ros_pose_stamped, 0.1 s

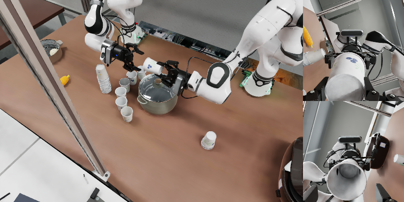R 496 -48 372, -1 100 -1, 34 0 -94, 89. L 492 46 373, 1 -100 0, -33 0 94, 56. Camera 1142 422 1090, -51 -33 -80, -53 85 -1
right_pose: {position: {x: 0.4957, y: -0.0479, z: 0.3717}, orientation: {x: -0.698, y: -0.127, z: -0.120, w: 0.695}}
right_gripper: {position: 0.0890}
left_pose: {position: {x: 0.4917, y: 0.0456, z: 0.3726}, orientation: {x: 0.697, y: -0.115, z: 0.124, w: 0.697}}
left_gripper: {position: 0.0556}

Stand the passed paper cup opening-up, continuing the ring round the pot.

right_pose: {position: {x: 0.4945, y: -0.0513, z: 0.3754}, orientation: {x: -0.697, y: -0.126, z: -0.119, w: 0.695}}
right_gripper: {position: 0.0892}
left_pose: {position: {x: 0.4908, y: 0.0473, z: 0.3747}, orientation: {x: 0.697, y: -0.116, z: 0.125, w: 0.697}}
left_gripper: {position: 0.0157}
